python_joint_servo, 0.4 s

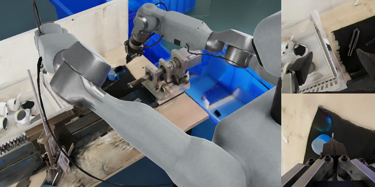R joints 13 81 -30 38 149 7 72, 761 -77 87, 31 15 -94, -90 -27 -34, 2. L joints -59 -66 121 -61 -130 38 7, 750 248 214, 47 -11 -88, -32 -95 -5, 74. Camera -205 541 1077, 56 -40 -72, -58 -81 0
right.servo_j([0.225, 1.417, -0.523, 0.657, 2.606, 0.129, 1.256])
right.gripper.move(0.002)
left.servo_j([-1.024, -1.154, 2.104, -1.069, -2.278, 0.657, 0.130])
left.gripper.move(0.074)

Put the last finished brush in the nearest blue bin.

right.servo_j([0.257, 1.387, -0.510, 0.694, 2.616, 0.125, 1.292])
right.gripper.move(0.000)
left.gripper.move(0.075)
